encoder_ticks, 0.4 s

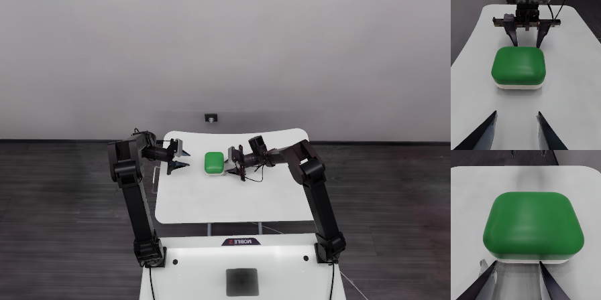R joints 28 139 77 10 -50 -46, 382 41 28, -1 87 -50, 100 1 -1, 45. L joints 9 133 87 -57 59 108, 394 216 81, 0 -87 -49, -100 0 0, 45. Camera -105 47 1052, 49 0 -87, -2 -100 -1
2362,3625,2925,2159,1476,1529,45,2153,3559,3037,1401,2721,3278,45

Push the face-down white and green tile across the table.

2429,3662,2977,2201,1532,1611,44,2205,3583,3062,1310,2701,3368,44
